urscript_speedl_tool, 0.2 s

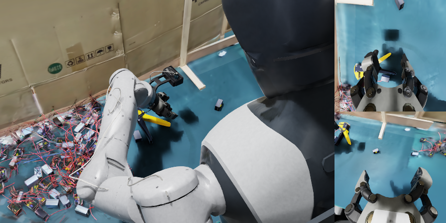R 358 1001 922, -56 60 58, 72 1 69, 121. L 4 1075 867, 47 82 34, 60 0 -80, 57. Camera 1171, 0 78 62, 100 0 0

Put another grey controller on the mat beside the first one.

speedl(in_tool([0.000, 0.000, 0.000, 0.00, 0.00, 0.00]), a=5) # right
rq_move(0) # right
speedl(in_tool([-0.140, -0.036, -0.069, -0.19, -0.03, 0.29]), a=5) # left
rq_move(133) # left
